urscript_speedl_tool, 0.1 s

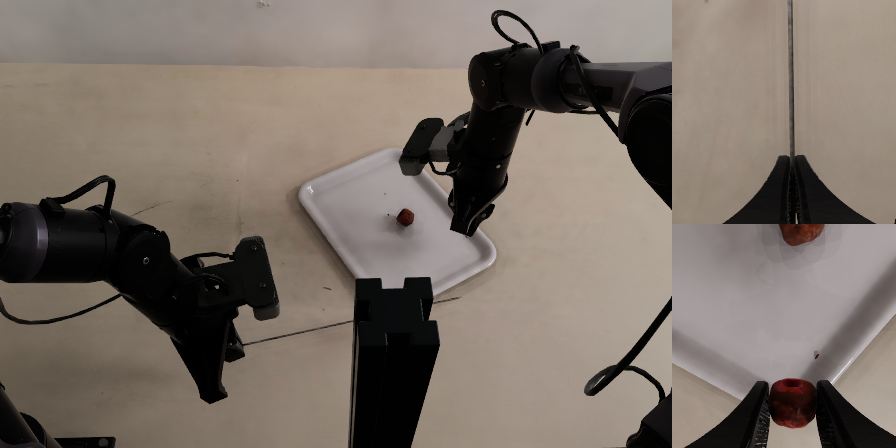R 175 620 506, 0 100 -3, 43 3 90, 24. L -116 620 316, 29 95 8, 27 0 -96, 1. Camera 687, 0 78 62, 100 0 0

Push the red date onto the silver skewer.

speedl(in_tool([-0.066, -0.088, -0.003, 0.21, 0.27, -1.15]), a=5) # right
rq_move(197) # right
speedl(in_tool([0.000, 0.000, 0.000, 0.00, 0.00, 0.00]), a=5) # left
rq_move(255) # left
